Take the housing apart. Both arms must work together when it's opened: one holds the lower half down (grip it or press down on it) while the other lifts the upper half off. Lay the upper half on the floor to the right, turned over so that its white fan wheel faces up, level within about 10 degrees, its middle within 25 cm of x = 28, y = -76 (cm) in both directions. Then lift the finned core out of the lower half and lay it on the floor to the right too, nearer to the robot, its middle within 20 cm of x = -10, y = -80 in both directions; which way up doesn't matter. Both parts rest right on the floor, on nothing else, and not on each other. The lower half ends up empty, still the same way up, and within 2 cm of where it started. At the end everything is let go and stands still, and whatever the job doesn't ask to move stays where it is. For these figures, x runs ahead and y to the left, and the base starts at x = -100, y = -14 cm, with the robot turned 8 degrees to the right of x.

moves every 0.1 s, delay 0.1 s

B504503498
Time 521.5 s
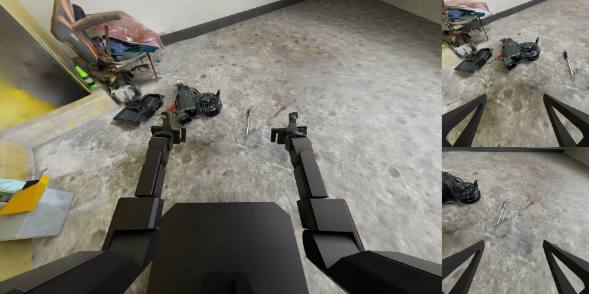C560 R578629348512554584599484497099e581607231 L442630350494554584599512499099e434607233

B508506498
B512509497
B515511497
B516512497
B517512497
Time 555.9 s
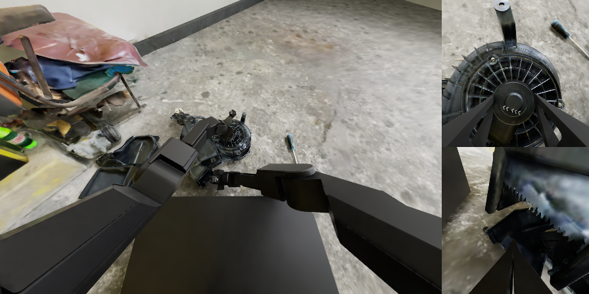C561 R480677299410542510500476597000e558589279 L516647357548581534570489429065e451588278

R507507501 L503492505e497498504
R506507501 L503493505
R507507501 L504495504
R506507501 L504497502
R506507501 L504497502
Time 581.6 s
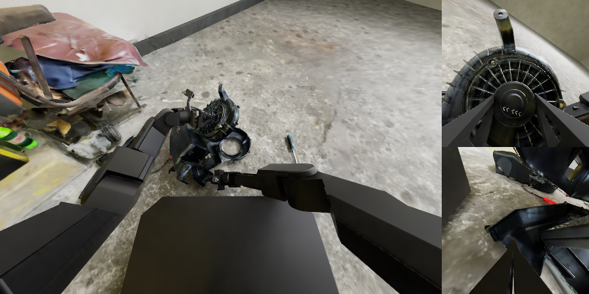C561 R481677299410543510500476597000e559589279 L489610355585536539552457426065e422589265

R502505501 L490491500502500499490
R501505501 L490491500503500498490
R502505501 L489490500503500498490
R502505501 L489490500
R502505501 L489489501502500498490
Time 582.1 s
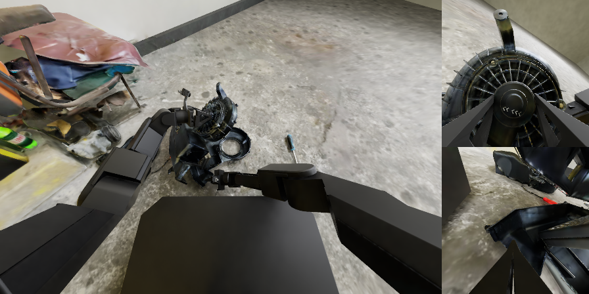C561 R481677299410543510500476597000e559589279 L487608354586532539550455426065e421588264

R501505501 L490489500
R502505501 L490489500503500498490
R501505501 L489489500503500499490
R502505501 L490488500503500498490
R502505501 L491487500503500498490
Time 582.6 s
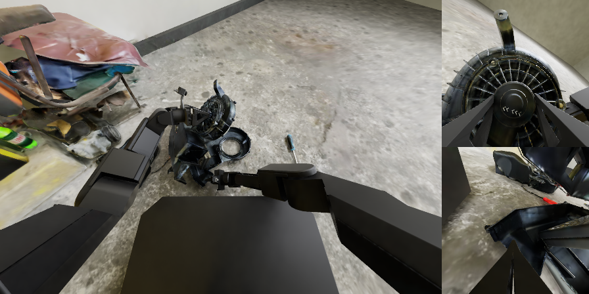C561 R481677299410543510500476597000e559589279 L485605354588528539548453426065e420588264

R502505501 L490488500503500499490
R502505501 L490487500503500498490
R502505501 L490487499503501499490
R502505501 L489486500503501499490
R502505501 L492489501503500500490
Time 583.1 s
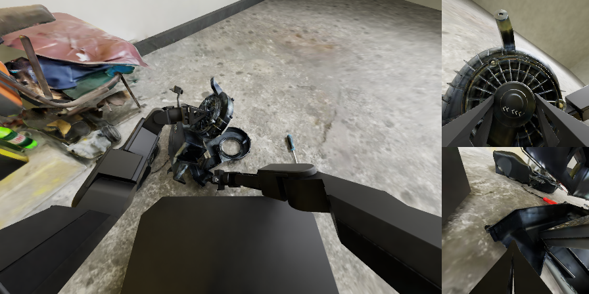C561 R481677299410543510500476597000e559589279 L483602353589525539546451426065e419588263

R502505501 L493490502503500500490
R502505501 L495491501503500500490
R502505501 L494491501503500500490
R502505501 L494491501503500500490
R502505501 L494491501503500501490
R501505501 L495492501503500501490
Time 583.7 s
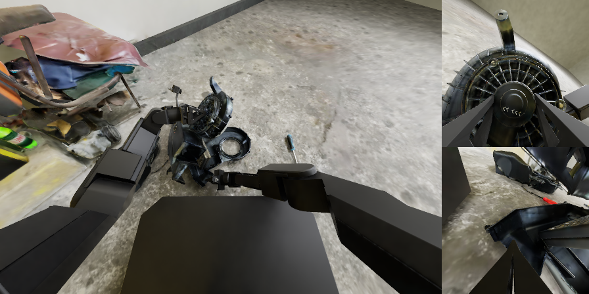C561 R481677299410543510500476597000e559589279 L482601353589524539545451426065e418588263

R502505501 L497494502
R502505501 L499497502
R502505501 L500498502
R502505501 L500499502
R502505501 L497492501501500499490
R501505501 L495485501
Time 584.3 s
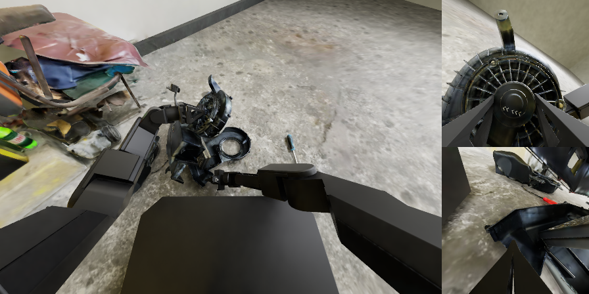C561 R481677299410543510500476597000e559589279 L481600353589524539546452425065e417587262

R502505501 L493479501501500497490
R502505501 L493477501502500497490
R502502501 L493476502502500497490
R502500501 L493474501
R502496499 L492471502501499498490
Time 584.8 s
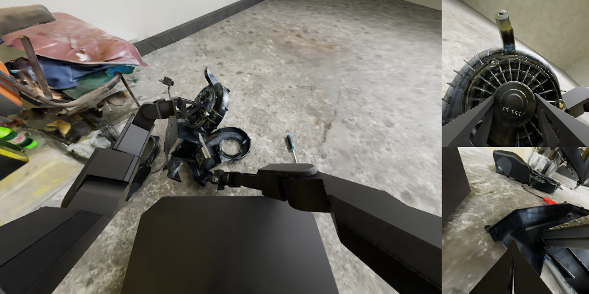C561 R481677299411544510500476597000e560589280 L479591353590519539543450425065e414586262

R503491499 L492468501502500497490
R507484497 L493468499503500497490
R509477500 L493469499502500497490
R517471501 L495474496
R523469500 L497478494501499499490
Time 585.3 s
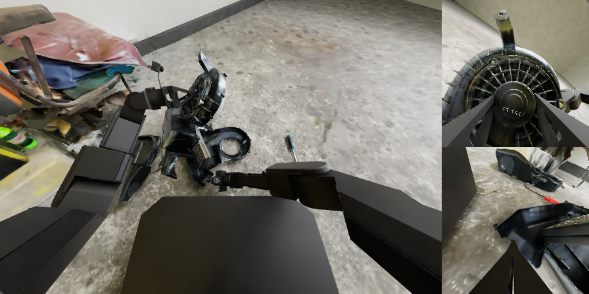C561 R484673297412547510498477597000e569587281 L476577352591515539541449425065e411584261

R523474499 L498483493501499498490
R523474500497502503532 L499485489
R523472500495503504532 L500489486499500498490
R520473502497502504524 L499494487
R524476505494504504506 L499492486500500499490
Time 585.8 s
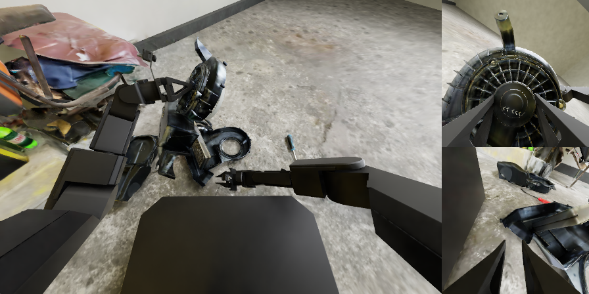C561 R497663296412546510501481598029e587581282 L476568348591512540540449424065e409584259

R524472505489506506500 L499489486500499498490
R520477507493505504500 L499491487
R523477509492506504500 L500490486500500498490
R522473506487508506500 L500489486
R521477507492506504500 L499493487
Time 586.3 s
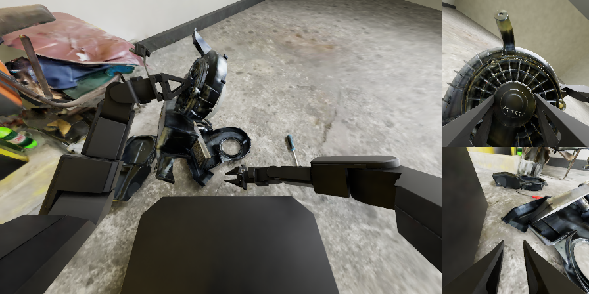C561 R509653297410542510513504599032e601574280 L476560342591509541539448424065e407584256

R524478509493506504500 L499499493
R523474507488507506500 L498505498
R521478508492505504500 L497508500497499499490
R524479510493506503500 L497508501
R524474508488508505500 L498506501
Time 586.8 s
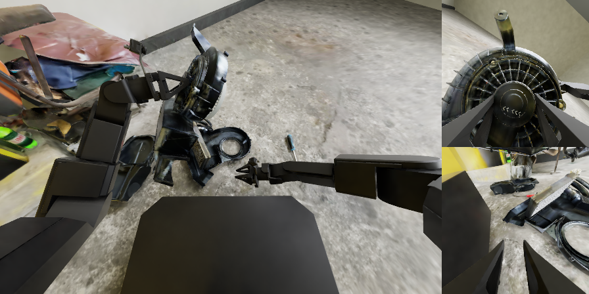C561 R520646299409540512522520595032e611568277 L476559340591508540539448424065e406584254

R521478506492506504500 L499503501
R524478508493506503500 L499503501
R523474506488507506500 L499503501
R521477508493505504500 L499502501
R525479510492506503500 L499502501
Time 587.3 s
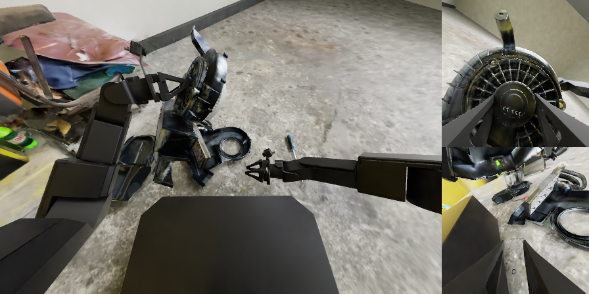C561 R531637300408537515530542586032e620561274 L476559340591509540539447424065e406585254

R523473508487508506500
R519481506494505503500
R511482507493504505500
R501477505487504509500
R494478509487503510500
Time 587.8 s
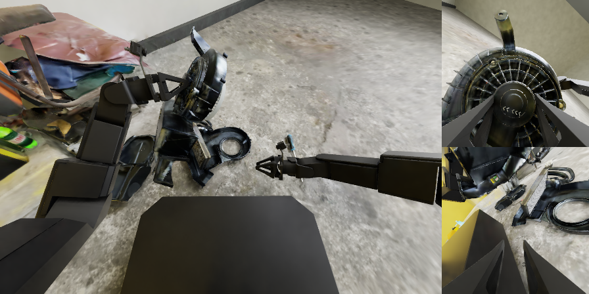C561 R539628302407532517534562571032e626555271 L476559340591509541539447424065e406585254

R488481508488502511500
R482485505487501512500
R477487505486501512500
R475486506487500512500
R477485505487500513500
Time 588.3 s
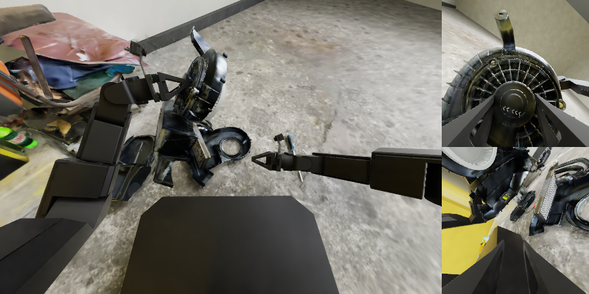C561 R532618305402515515520584550032e623556274 L476559340591509541539447424065e406585254

R477487506487501512500
R477488505487501512500
R476485504487500512500
R476486504486500512500
R476484503486500513500
